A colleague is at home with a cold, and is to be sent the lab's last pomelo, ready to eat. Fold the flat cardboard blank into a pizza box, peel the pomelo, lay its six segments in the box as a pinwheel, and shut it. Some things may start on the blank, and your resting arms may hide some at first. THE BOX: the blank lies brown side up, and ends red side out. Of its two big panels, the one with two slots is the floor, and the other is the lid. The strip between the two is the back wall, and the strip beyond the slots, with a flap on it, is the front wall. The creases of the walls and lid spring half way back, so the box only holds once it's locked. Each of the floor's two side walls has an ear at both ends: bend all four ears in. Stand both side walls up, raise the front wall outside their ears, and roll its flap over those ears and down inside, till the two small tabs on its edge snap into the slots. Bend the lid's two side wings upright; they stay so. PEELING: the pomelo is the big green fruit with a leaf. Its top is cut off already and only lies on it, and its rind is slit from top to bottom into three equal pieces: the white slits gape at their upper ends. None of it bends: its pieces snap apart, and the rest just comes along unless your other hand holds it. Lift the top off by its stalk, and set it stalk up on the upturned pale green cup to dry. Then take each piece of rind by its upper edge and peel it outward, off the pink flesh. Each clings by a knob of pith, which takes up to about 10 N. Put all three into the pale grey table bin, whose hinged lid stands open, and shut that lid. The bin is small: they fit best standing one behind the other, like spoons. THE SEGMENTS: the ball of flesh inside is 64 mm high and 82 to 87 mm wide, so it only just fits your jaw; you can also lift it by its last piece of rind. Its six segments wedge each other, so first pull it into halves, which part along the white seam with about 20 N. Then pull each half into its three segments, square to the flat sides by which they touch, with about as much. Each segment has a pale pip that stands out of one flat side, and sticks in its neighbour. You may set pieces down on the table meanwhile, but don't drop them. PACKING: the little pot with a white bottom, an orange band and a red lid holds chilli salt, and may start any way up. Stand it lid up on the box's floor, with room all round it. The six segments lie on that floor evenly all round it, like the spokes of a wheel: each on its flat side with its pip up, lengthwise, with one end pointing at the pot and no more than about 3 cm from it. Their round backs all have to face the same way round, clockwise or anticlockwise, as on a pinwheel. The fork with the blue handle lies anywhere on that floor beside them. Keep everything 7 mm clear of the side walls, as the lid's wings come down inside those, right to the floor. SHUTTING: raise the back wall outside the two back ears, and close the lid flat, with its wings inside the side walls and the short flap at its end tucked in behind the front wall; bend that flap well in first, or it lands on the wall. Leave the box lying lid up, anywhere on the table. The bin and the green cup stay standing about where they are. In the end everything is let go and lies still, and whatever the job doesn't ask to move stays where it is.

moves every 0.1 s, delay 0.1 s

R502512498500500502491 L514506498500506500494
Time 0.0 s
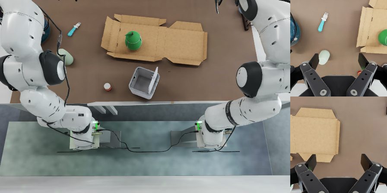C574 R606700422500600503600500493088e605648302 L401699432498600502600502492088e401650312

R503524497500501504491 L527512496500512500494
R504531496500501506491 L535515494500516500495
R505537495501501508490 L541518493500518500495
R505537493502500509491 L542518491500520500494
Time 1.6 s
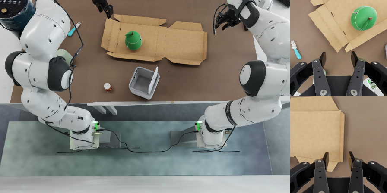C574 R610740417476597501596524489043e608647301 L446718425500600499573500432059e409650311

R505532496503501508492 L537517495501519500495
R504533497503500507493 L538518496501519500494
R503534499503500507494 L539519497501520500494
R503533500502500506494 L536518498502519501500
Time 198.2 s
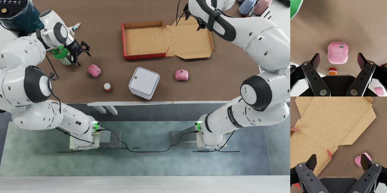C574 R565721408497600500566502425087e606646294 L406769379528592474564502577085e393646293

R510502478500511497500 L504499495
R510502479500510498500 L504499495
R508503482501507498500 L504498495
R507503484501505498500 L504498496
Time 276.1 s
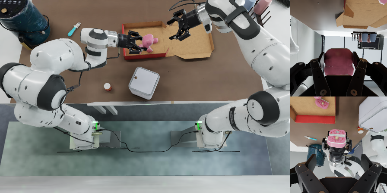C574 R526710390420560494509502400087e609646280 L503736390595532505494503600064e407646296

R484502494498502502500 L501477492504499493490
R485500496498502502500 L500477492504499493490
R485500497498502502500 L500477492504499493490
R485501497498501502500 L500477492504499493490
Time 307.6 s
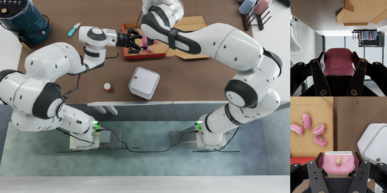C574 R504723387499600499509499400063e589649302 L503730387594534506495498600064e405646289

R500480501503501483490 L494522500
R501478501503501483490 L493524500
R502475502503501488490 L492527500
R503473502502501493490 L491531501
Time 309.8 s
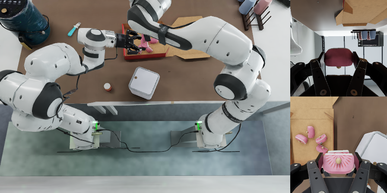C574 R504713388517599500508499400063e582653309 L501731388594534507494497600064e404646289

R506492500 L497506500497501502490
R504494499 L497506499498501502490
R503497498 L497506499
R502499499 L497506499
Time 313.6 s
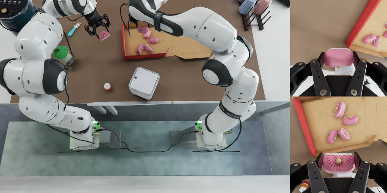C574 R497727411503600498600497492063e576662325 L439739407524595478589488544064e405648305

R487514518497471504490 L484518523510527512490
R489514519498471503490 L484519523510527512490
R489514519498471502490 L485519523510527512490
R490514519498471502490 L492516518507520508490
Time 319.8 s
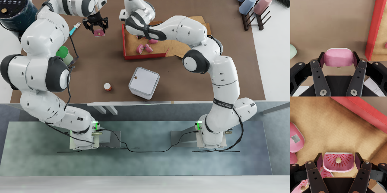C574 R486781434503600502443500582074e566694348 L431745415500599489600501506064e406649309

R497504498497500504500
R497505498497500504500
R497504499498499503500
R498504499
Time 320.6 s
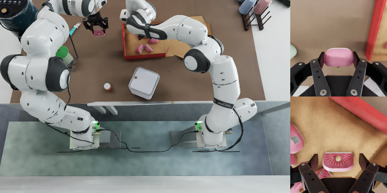C574 R485782434501600500443500582081e567694349 L431745415500599489600501506064e406649309

R498501499
R498486499
R498471499
R499457499
R501461498
R503456497
R504455496499501499500
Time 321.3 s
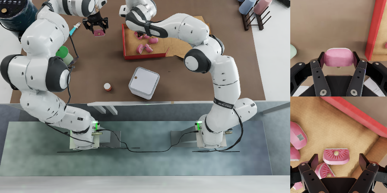C574 R484772435499600501443499582081e567692348 L431745415500599489600501506064e406649309

R504451496
R502461496
R513465493499508499500
R523470490499515499500
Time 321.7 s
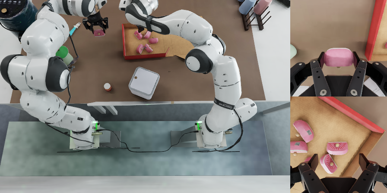C574 R486761435498600500444499583081e568689346 L431745415500599489600501506064e406649309

R524478490499515498500
R535480488499519497500
R542482486499523497500
R547483485500527497500
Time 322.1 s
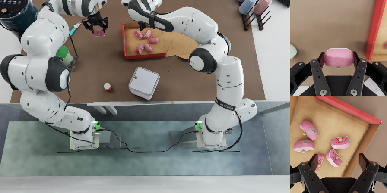C574 R491755434497600499458500591081e573682344 L431745415500599489600501506064e406649309

R551482484500529497500
R553481483501529498500
R553481483501530498500
R553481482501530498500
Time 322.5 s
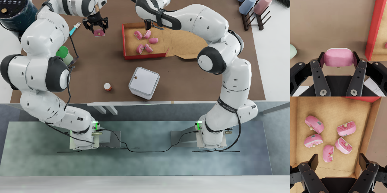C574 R502751432498600499479501598081e579673339 L431745415500599489600501506064e406649309

R552482482501530498500
R551482483501530498500
R550482483501530499500
R550482484501530499500
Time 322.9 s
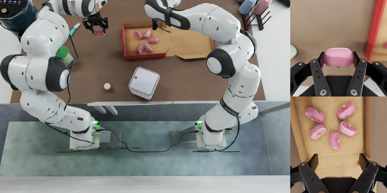C574 R517745429499600499509501600081e585664331 L431745415500599489600501506064e406649309

R550481484501530499500
R545483485501528500500 L515502502
R539484486501525500500 L530504504
R535485487501523500500 L544506506
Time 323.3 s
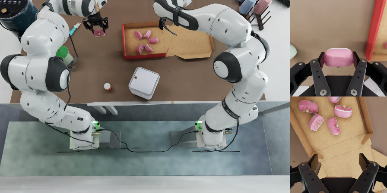C574 R530741426500600499534501594081e590658324 L432745415500599489600501505064e407649309

R525489490501517500500 L540506506
R521489489501517500500 L543508509
R518489487501519500500 L545509512
R519488486501521501500 L550509514498497500490
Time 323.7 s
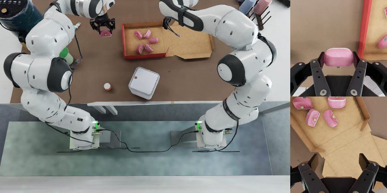C574 R536739424500600499547501588081e592655320 L443747415499599490600501504064e409650311

R516489487501517501500 L541508513498497500490
R517488487501517501500 L543508513498497500490
R518488487501518500500 L545509513498498500490
R519487486501520500500 L550508513
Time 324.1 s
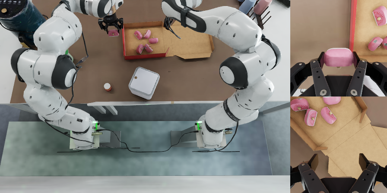C574 R539738422500600499558501582081e593653317 L453748417500599490600501504064e412652315

R516489488501517501500 L541507510
R517488486501517501500 L543508510498497501490
R519487485501519501500 L544509510498497501490
R521486484501521501500 L549510511498497501490
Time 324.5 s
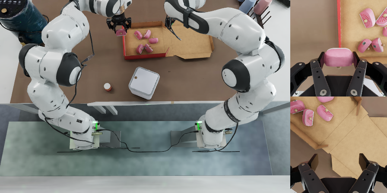C574 R542736420500600499569501573081e594652313 L464750419500600490600500504064e415655319

R523485482501524500500 L548520510498498501490
R525483481501526500500 L545529510498498502490
R522485482501522501500 L534529509498498502490
R523484480500524501500 L524535509498498502490
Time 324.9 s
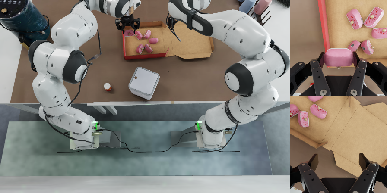C574 R547733417500600500582500558081e596650308 L476754420501599490600500504064e419659324

R525484478500526501500 L516540508
R528483477500529501500 L511545507
R530481475500531501500 L509548505
R530480474500531501500 L507536503
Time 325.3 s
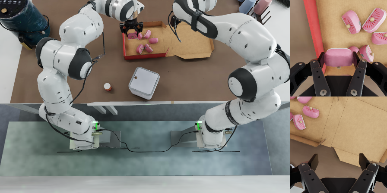C574 R553730413500600500594500534081e598648302 L480767422500599488600500504064e423663330

R530480473500531501500 L506523500
R522485478500523501500 L505510499
R520486479500522501500 L505503499
R519487481499521501500 L505502499
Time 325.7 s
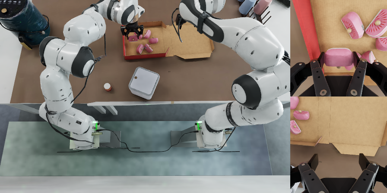C574 R559726408500600501599500512081e599647295 L480772423500599488600500504064e424665332

R519488482499521501500 L505502499
R515489485500516501500 L505502499
R514489486500514501500 L505502499
R512490486500514501500 L505502499
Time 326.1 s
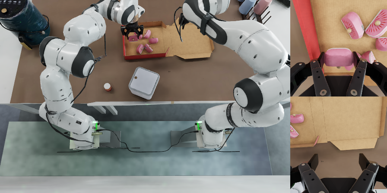C574 R563725406501600500600499499081e600646292 L480772422500599488600501505064e424665332

R513490486500514501500 L504502500
R513489486500514502500 L502502501
R513489486500513502500 L500502501
R513489486500513502500 L500502502
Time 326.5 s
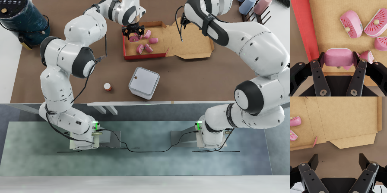C574 R565724404501600500599499490081e600646290 L481772422499599488600501506064e424665332

R511490487500511501500 L500502502
R508492489500509501500 L500502502
R506493490500507501500 L500502502
R505493492500506501500 L500502502
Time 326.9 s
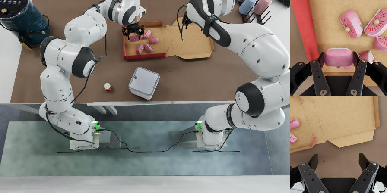C574 R567723403501600500599499484081e601646288 L481772422499599488600502506064e424665332

R505493492500505501500 L500502502
R505493492500505501500 L500502502
R505493492500505501500 L500501502
R505493492500505501500 L500500502
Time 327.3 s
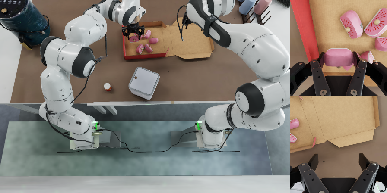C574 R567723403501600500599499483081e601646288 L481773422499599488600502506064e424665332

R505493492500505501500
R505493492500505501500
R505494493500504501500
R503496495
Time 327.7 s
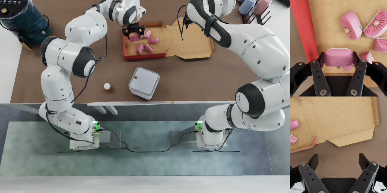C574 R567722402501600500598499481081e601646287 L482773422499599488600501506064e424666333

R502498497
hold
hold
hold
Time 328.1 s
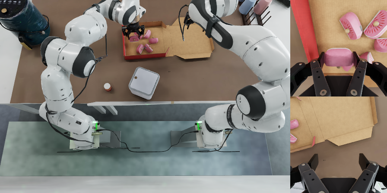C574 R568721401500600500598500479081e601646286 L481773422499599488600502506064e424666333

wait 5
R498500500500508500500 L500506500
R498500500500516500500 L500513500
R498500500500523500500 L501519500500499499490
R498500500500525500500 L501523501
R499500500500526500500 L502525502
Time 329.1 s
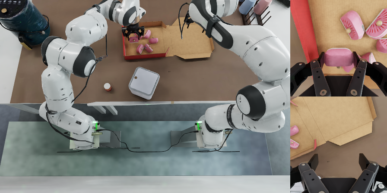C574 R568721401500600500592500460081e601646286 L481776422499599487600502506064e425667334

R499500500500527500500 L502525501501499498490
R499500500500527500500 L501521500
R500500500500527500500 L501517500
R500500500500527500505 L501510499
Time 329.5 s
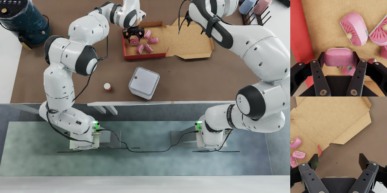C574 R568721401499600500578501438081e601646286 L481782423499599487600502506064e426669336

R500500500500527499505 L501505499
R500500500500527499506 L501503499
R500500499500527499500 L501502499
R500500499500527499500 L501502499
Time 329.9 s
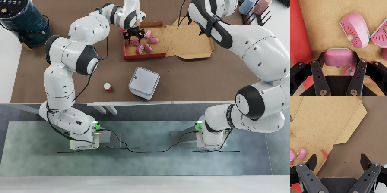C574 R567721401499600500554500416087e601646285 L481783423499599487600502507064e426669336

R501499500500527500500 L500502499
R501499500500519500500 L500502499501499498517
R501499500500510499500 L500502498501499498517
R501499500500504499500 L500501498501499498517
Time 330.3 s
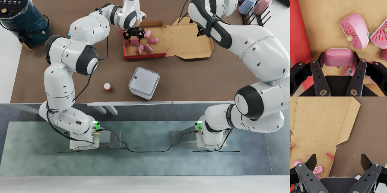C574 R567721401499600500534500406087e600646285 L481783423499599487600501507071e426669336

L500501498500499498510
L500501497
L501501497
L501501496
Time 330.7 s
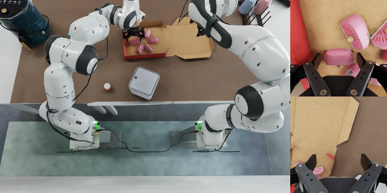C574 R567721401499600499533500406087e600646285 L481783423500599487600501507081e426669336

L501501496
L501501496
R501498500 L501501496
L501501496
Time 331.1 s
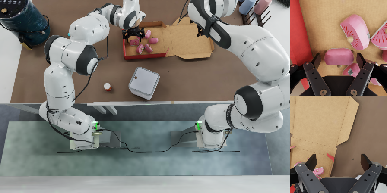C574 R567721401500600500533500406087e599646285 L481784423500599487600501507081e426669336

L502500497
L502499497
L501483499
L501468501
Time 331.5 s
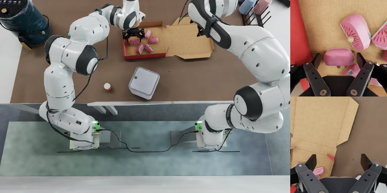C574 R568721401500600500533500406087e599646285 L481784423500599487600501507081e425669336

L500454503
L500459501
L500456501
L500455501
